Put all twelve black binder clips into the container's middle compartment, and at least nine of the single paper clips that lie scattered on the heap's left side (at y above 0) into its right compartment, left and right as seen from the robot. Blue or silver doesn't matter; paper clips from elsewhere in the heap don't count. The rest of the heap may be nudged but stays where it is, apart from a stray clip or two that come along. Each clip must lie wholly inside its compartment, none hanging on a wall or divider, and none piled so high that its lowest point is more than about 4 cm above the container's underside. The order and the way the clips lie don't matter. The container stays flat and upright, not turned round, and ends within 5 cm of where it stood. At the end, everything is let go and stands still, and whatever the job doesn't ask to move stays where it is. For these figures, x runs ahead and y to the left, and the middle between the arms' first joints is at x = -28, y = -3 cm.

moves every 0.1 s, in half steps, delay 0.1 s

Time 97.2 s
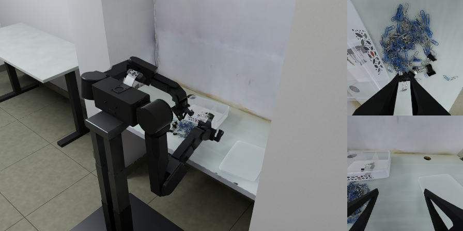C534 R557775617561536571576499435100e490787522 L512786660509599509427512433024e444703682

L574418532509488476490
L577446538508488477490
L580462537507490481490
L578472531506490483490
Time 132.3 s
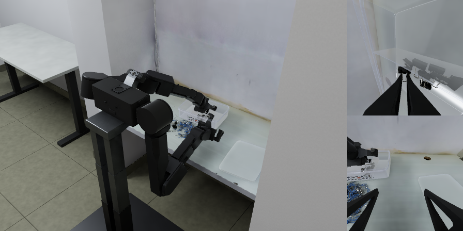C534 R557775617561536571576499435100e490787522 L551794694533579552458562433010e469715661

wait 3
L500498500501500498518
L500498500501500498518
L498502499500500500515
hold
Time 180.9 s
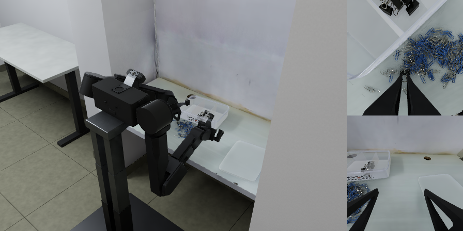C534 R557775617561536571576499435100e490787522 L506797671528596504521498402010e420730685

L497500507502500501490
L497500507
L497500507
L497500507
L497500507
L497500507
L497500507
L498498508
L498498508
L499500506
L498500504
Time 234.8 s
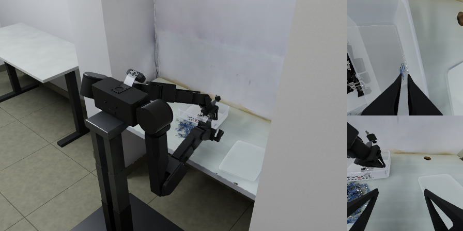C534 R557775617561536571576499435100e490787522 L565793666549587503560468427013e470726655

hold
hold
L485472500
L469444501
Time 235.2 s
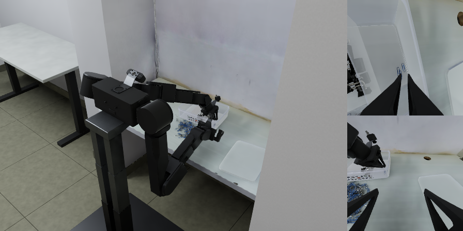C534 R557775617561536571576499435100e490787522 L565793665548587503561468428014e468726656

L458414500500504496500
L449404501502504496500
L448412494503508497500
L445434486502508501500
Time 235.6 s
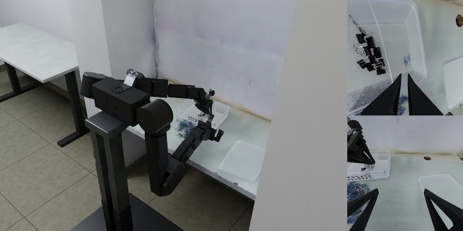C534 R557775617561536571576499435100e490787522 L554782667546589503564469429014e459725667

L449466487500506504500
L443482496500504509500
L428496498500502513500
L424494503501502512500
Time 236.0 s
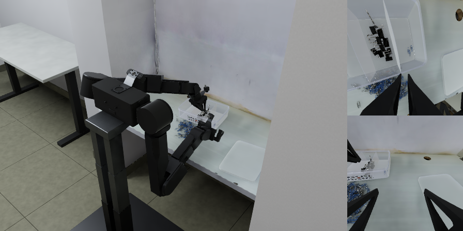C534 R557775617561536571576499435100e490787522 L543776665541591501565472429014e451723674

L421496503500502513500
L422496502502502514500
L426494499502502514500
L424500498500504513500
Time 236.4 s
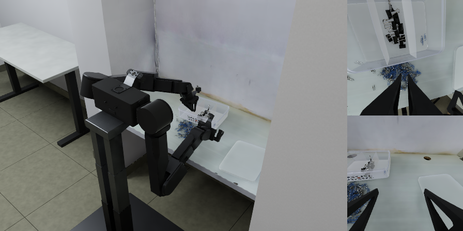C534 R557775617561536571576499435100e490787522 L528777665530595501569479431014e443721679

L423504500500502513500
L421508503502500514500
L428516502502502514500
L432524500500502515500
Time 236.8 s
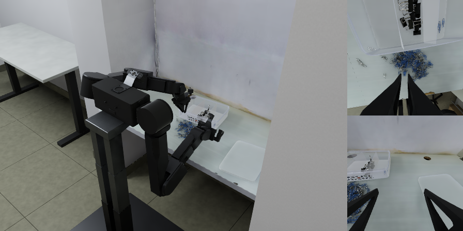C534 R557775617561536571576499435100e490787522 L514779665520598500571485431014e436719683

L432532500500500515500
L429538501501500516500
L428544500499502517500
L429548496499502517500
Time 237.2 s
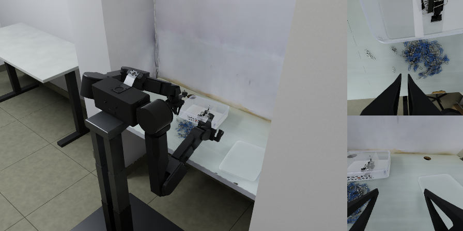C534 R557775617561536571576499435100e490787522 L503785666511599501573493432014e431719685

L452528500499500511500
L468526498499500506500
L472530498499500506500
L465536499498500508500
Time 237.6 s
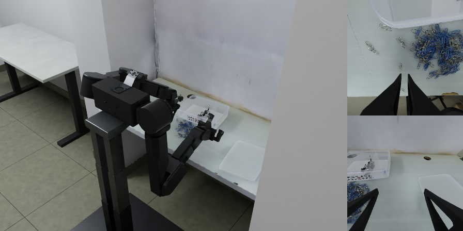C534 R557775617561536571576499435100e490787522 L496790666504600500573497432014e428721685

L469530506501500507500
L481524509
L488522508
L488524508
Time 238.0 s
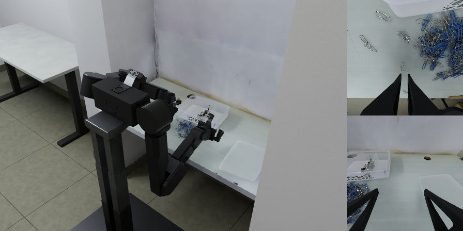C534 R557775617561536571576499435100e490787522 L492796664501600499573498432014e427724685

L490522507
L492520507
L492520507
L492518507
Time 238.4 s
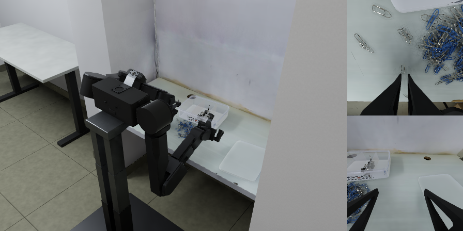C534 R557775617561536571576499435100e490787522 L491799665501600498573499432014e427726684

L494512508
L495506506
L496504505
L496504505
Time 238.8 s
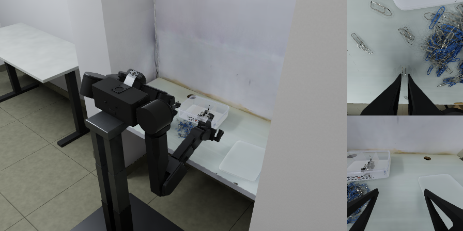C534 R557775617561536571576499435100e490787522 L491801665500600498574499432014e427727684

L496502505
L496504505
L496502505
L496504505
L496504505
L496504505
L496504505
L496504505
L495502502
L497502503
hold
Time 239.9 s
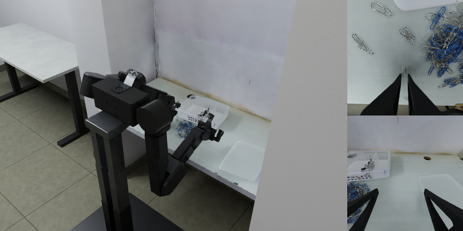C534 R557775617561536571576499435100e490787522 L491801665500600499573499432014e427727684

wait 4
L499504502500500500511
L499510502500500500511
L499514502500498500506
L499514502
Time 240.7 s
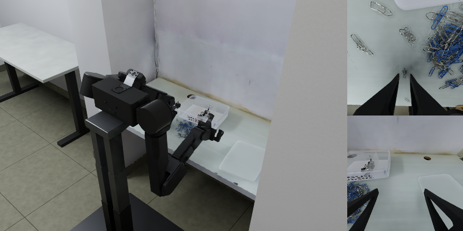C534 R557775617561536571576499435100e490787522 L491802665500600500574500432024e426727684

L501512503
L503510503
L500500500
hold
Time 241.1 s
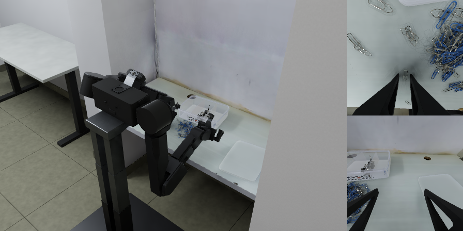C534 R557775617561536571576499435100e490787522 L490804666500600499574500432024e426728684

hold
hold
L501498498500502500483
L501498498500502500483
L499498497500500500492
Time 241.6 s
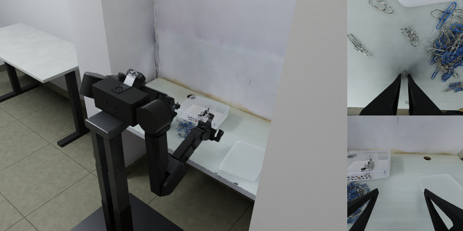C534 R557775617561536571576499435100e490787522 L490804666500600500574500433011e426728684

hold
hold
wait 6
L508474497
L512450499499502497500
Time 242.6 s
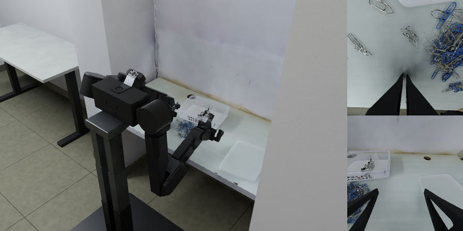C534 R557775617561536571576499435100e490787522 L490804666500600500574500433007e426728684

L543428502501504487500
L564418505502502481500
L579418501501502478500
L589418493501504478500
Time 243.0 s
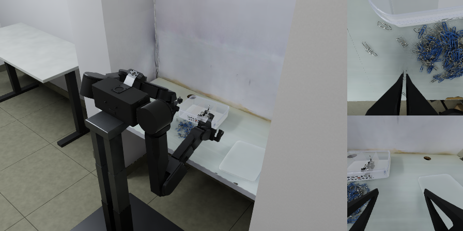C534 R557775617561536571576499435100e490787522 L497792666506600500573496432007e428723685

L597424496501502478500
L598430503501502478500
L588456510502498481500
L583476512500496485500
